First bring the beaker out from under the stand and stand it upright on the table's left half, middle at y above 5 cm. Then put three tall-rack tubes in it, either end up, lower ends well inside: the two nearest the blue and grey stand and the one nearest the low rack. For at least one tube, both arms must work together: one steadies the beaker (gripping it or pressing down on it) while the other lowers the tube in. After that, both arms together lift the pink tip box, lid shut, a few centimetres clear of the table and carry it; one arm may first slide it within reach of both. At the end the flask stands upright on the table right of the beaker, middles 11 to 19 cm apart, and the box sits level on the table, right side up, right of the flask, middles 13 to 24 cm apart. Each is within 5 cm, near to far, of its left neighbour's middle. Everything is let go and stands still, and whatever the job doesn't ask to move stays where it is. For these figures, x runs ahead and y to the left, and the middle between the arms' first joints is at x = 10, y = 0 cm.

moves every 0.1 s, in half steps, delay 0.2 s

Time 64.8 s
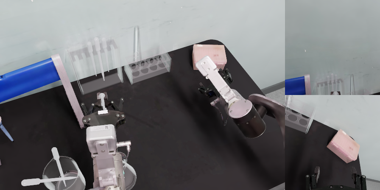C556 R557674389491549587579451537070e622627279 L478624337486494599599500514007e422597239

R489494545 L504502499e496532484
R494494527 L501508496
R494494521503502497500 L502504499
R492496523 L504502499
R490496522 L504502499e499522489
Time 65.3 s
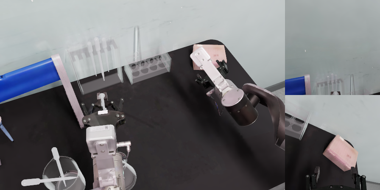C556 R556674398493548587578448535070e616627284 L478624337486494599599500514007e421600237

R494494521502500499500 L502504499e497528487
R495494517 L501506498
R493496517501500498500 L502504499
R493496517 L504502499
R491494516502500499500 L504504499e499522489
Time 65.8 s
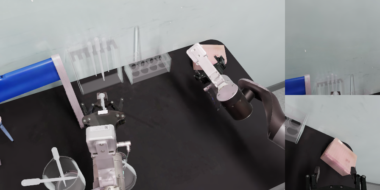C556 R556674402495548588577446534070e612626286 L478624337486494599599500514007e421604235

R495494511 L504504499e499528487
R495496503 L501506498
R496496501 L501504498
R496496501
R496496501 L504502499
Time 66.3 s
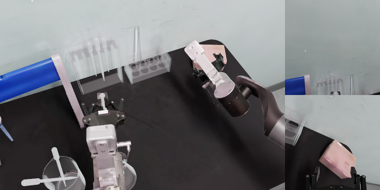C556 R555674405495547588576445533070e609626288 L478624337486494599599500514007e421607233

R498496501 L505502497
R498496501 L505502497
R498496501 L504502499
R498496501 L502502499
R498496501 L502502499
L502502499
L504502499
L504502499
L504502499
L504502499
L504502499
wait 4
L483500481
L465500461500504500494
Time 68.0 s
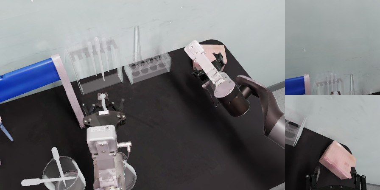C556 R555673405495547588576445533070e609626288 L478624337486494599599500514007e420606232

L452504449499504502494
L447502446499504504494e460496414
L449502446e463494409
L444504447498502499494
L449500446500504500494
